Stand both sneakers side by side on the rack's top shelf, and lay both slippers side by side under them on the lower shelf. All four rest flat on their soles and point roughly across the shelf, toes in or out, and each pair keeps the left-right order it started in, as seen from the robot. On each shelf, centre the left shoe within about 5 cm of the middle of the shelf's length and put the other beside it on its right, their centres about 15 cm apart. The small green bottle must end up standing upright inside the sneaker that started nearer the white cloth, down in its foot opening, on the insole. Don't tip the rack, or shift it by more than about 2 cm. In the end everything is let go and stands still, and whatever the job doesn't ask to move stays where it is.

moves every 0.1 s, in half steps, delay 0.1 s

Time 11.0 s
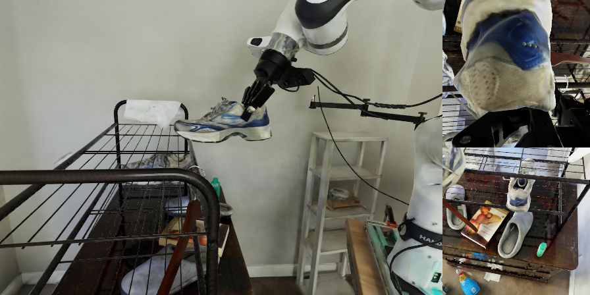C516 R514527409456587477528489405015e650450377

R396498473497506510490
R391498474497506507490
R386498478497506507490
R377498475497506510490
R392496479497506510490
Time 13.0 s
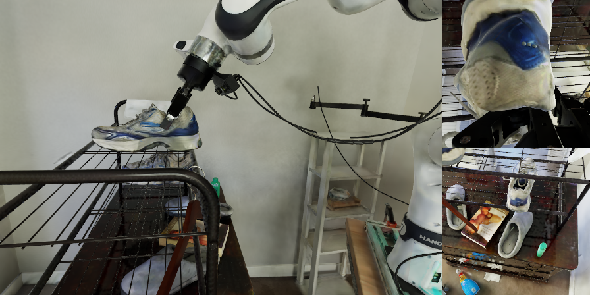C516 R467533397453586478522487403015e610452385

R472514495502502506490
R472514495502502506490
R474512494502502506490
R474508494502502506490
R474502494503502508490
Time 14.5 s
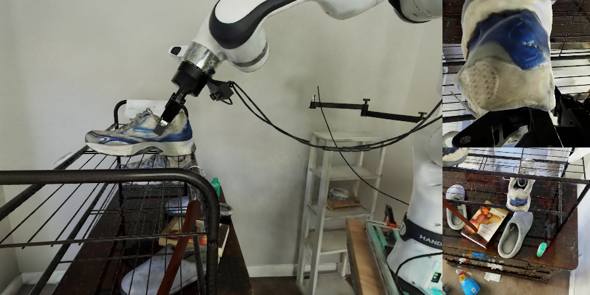C516 R463536397452585480521489403015e607453386

hold
hold
R502500499498500501523
R502500499498500501523
R502500499500500500523
R504502499500500500515
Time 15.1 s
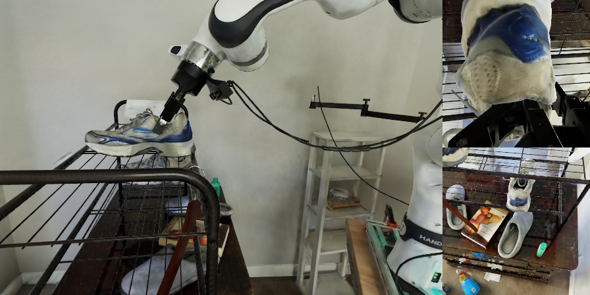C516 R463535397451585479521488403032e607453386

R507506500502498499506
R507506500
R516472506
R525438512
R535408519
R546388524
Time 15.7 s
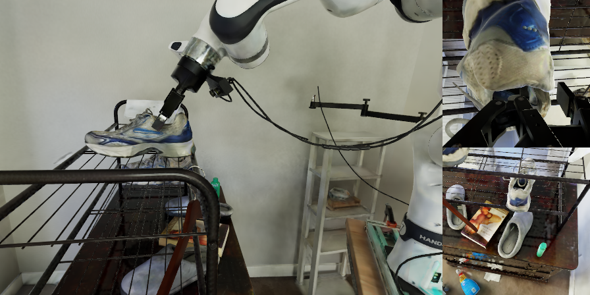C516 R463530397449584479522489403038e609452385

R569408535501502494500
R586434542502504496500
R584466539501504494500
R598494538503504493500
R607508537504502495500
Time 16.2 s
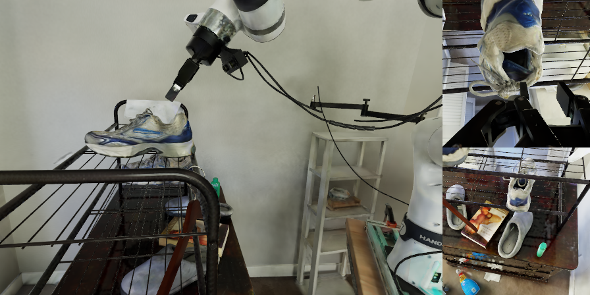C516 R472515403447582480520489403038e620450384

R615514538
R597510530
R598510531502500499500
R600512530500500500500
R606516535500502500500
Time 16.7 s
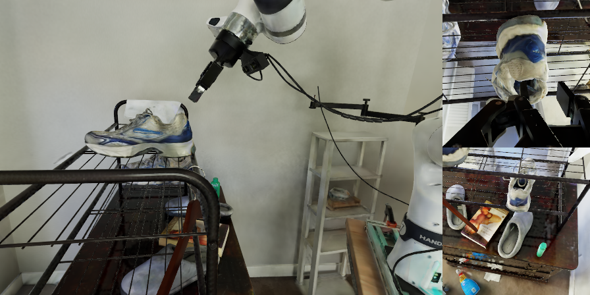C516 R486517409447583482519491402038e631449382

R600530544500502503507
R593540552501504504507
R575544547502504506505
R554556552503504508512
R536566555503504508512
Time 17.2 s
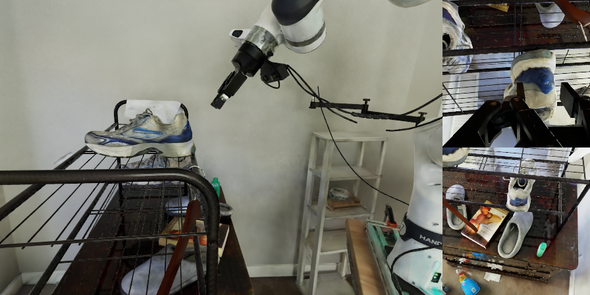C516 R499523418445582483518492402048e640449381

R527574559503504508509
R520556545502504506500
R511560546502504506512
R505562548502504506512
R502574555503504508509
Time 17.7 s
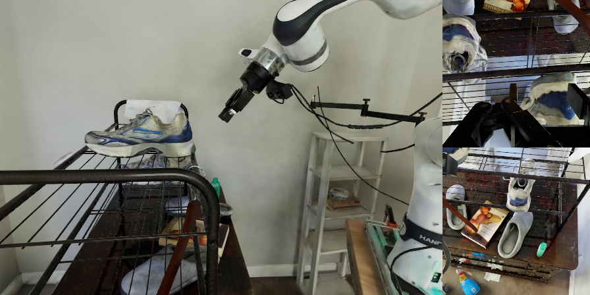C516 R503533428440579485515493401069e639449383

R502562545503502505500
R499566547503502505511
R497566551503504505512
R494572558503504508509
R496560547503502505500
